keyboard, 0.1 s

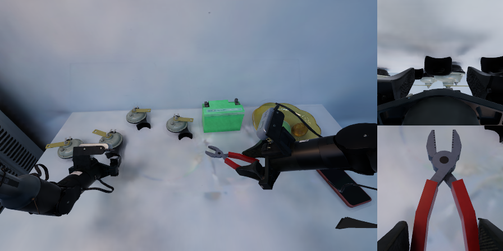R 126 389 245, -64 70 32, 46 2 89, 47. L -300 503 331, 3 58 82, -100 2 2, 85. Camera 548, -3 72 70, 100 4 0

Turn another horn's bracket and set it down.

R> x2 L> f4 w3
